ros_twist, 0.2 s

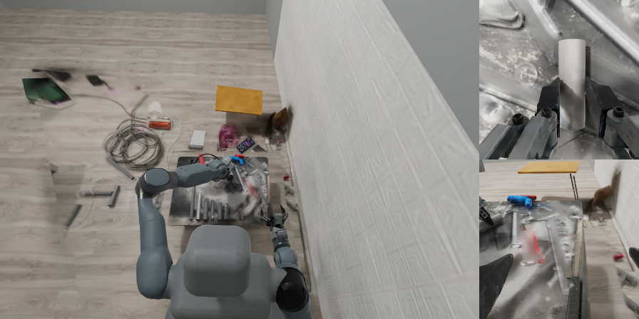R 409 -211 119, 94 14 -32, 15 -99 -1, 101. L 614 23 20, 31 -16 -94, -47 -88 -1, 22. Camera -81 -47 1403, 51 1 -86, 3 -100 1

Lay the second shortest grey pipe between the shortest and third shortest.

right_twist: {linear: {x: 0.000, y: 0.000, z: 0.000}, angular: {x: 0.00, y: 0.00, z: 0.00}}
right_gripper: {position: 0.101}
left_twist: {linear: {x: -0.001, y: -0.001, z: 0.081}, angular: {x: 0.00, y: 0.00, z: 0.00}}
left_gripper: {position: 0.012}
